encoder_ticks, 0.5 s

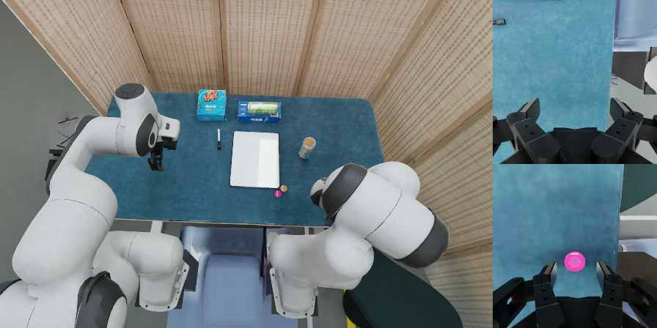R joints -13 -5 -25 -171 -9 167 18, 258 -428 45, 0 0 -100, -100 2 0, 49. L joints 0 -41 0 -154 -1 112 44, 324 244 299, -1 0 -100, -100 -1 1, 85. Camera -119 -45 1124, 47 0 -88, 4 -100 2
1905,1996,1768,99,1946,3946,2248,49,2048,1578,2043,295,2042,3323,2550,85

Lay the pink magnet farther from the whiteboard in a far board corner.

1942,2076,1787,112,2117,4008,2135,50,2048,1578,2043,295,2042,3323,2550,85
